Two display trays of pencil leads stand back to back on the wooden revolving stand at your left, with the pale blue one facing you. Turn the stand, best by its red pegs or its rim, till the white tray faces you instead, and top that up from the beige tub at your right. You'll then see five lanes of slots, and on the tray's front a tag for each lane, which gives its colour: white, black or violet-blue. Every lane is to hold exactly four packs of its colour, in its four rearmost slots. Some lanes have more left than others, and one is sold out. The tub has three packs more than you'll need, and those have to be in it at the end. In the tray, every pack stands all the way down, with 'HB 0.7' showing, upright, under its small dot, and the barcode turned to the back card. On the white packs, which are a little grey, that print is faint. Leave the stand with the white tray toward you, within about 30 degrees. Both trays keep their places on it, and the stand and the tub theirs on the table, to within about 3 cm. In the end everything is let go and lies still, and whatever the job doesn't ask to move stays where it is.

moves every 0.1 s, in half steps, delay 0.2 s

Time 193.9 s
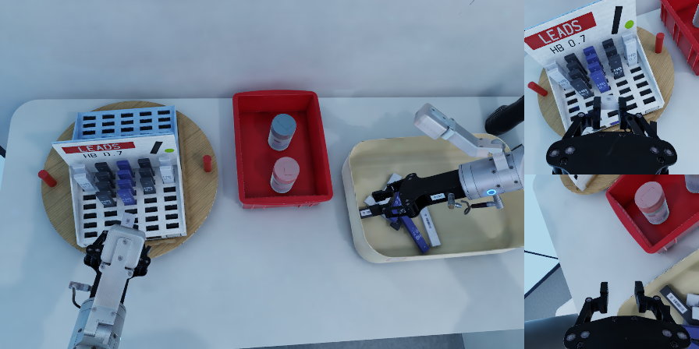C569 R568679307429570493533541585031e647626240 L460673292498556583597520489019e425616170

R518520514518472484500 L453484521483480488490
R515524512520472484500 L455488519481482488490
R513526512518472484500 L457490519481484488490
R509528507516474486500e472480515 L463492524483486490490
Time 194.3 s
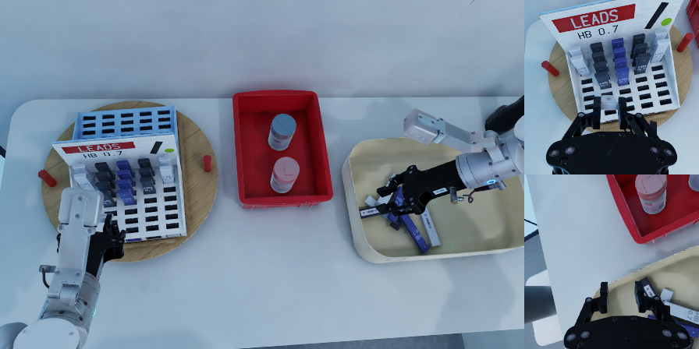C569 R572684309438578490520528594031e643622243 L452671295494567574599510499019e425616174

R507530507516476488500e476480513 L467498526483486492490
R511530507516478488500 L474502529485490494490
R509528507514478488500 L480504532487492494490
R505526507513480490500 L486508531489492495490
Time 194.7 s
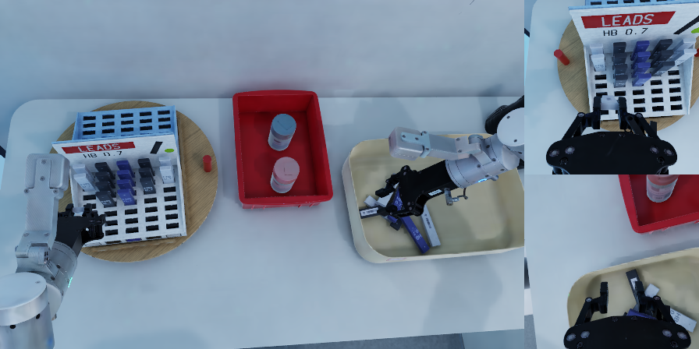C569 R575691310449585488503515599031e638620245 L445671300492577564600504508019e426615183

R503524504511482491500 L490510529489494495490
R503522504511484491500 L493512525490498497490
R504522502509484491500e485486506 L493510525492498499490
R500514500505490495500e489484505 L498506516494498499490
